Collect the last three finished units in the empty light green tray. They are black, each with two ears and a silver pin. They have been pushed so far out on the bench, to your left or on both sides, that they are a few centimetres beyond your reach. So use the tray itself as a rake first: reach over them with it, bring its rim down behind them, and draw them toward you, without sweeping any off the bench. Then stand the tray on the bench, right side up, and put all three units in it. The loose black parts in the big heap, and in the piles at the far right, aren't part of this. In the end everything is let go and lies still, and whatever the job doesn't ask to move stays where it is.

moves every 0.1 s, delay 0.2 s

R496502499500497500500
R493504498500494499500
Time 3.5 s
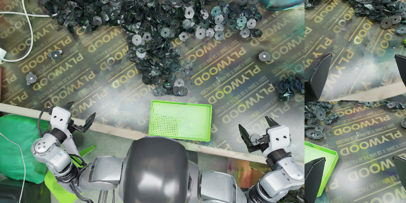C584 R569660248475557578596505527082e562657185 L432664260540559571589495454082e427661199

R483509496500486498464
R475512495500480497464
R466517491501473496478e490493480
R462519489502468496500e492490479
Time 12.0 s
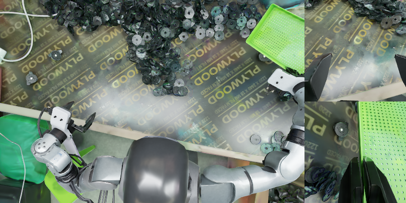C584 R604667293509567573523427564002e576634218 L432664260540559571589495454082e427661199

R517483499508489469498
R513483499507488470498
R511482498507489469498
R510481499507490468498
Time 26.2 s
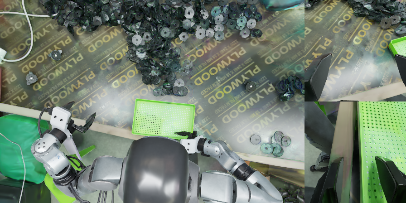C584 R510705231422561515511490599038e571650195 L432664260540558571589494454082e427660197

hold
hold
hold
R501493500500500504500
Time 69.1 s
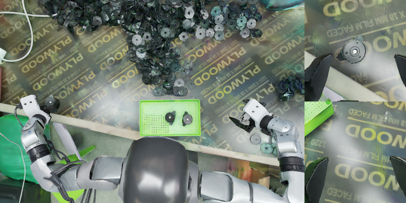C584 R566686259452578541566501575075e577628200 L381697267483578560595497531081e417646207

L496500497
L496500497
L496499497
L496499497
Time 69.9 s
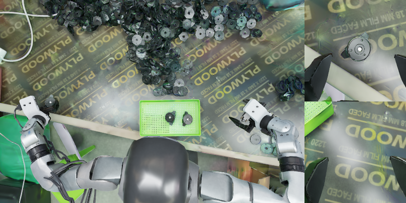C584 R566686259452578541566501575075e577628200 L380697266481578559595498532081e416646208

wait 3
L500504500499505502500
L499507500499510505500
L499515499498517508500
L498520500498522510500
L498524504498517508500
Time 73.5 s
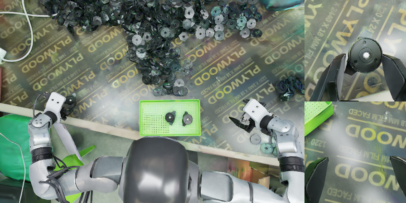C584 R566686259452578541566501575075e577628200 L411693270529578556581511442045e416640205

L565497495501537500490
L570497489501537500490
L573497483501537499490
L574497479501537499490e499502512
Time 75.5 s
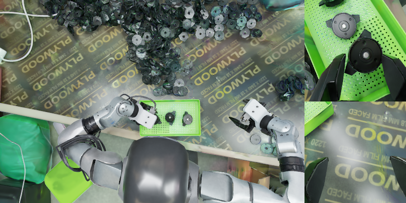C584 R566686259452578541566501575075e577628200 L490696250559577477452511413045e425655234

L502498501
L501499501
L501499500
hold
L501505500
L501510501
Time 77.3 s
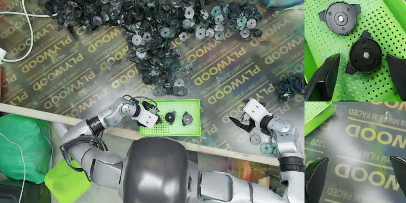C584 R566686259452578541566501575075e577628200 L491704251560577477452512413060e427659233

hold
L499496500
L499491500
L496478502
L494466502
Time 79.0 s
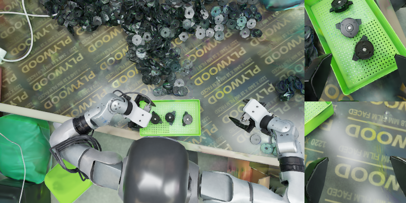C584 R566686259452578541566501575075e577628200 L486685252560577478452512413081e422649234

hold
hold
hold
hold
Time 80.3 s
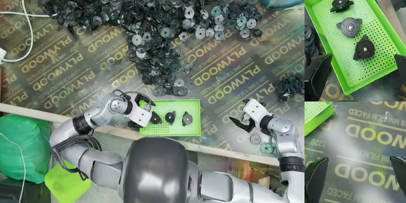C584 R566686259452578541566501575075e577628200 L486685253560577478452512413081e422649234

done
